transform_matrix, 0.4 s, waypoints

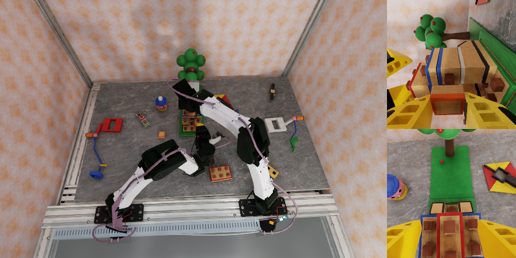R 451 -20 166, 66 -2 -75, -6 -100 -3, 62. L 360 -53 86, 99 15 1, 0 1 -100, 31. Camera -175 4 956, 52 -3 -85, -5 -100 0
right matrix: 0.748 -0.063 0.661 0.451 -0.067 -0.998 -0.019 -0.020 0.660 -0.031 -0.750 0.166; gripper: 0.062
left matrix: 0.151 0.004 0.989 0.360 -0.988 0.012 0.151 -0.053 -0.012 -1.000 0.006 0.086; gripper: 0.031

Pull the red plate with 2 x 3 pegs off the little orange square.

right matrix: 0.772 -0.037 0.634 0.448 -0.032 -0.999 -0.020 -0.019 0.634 -0.004 -0.773 0.147
left gripper: 0.000
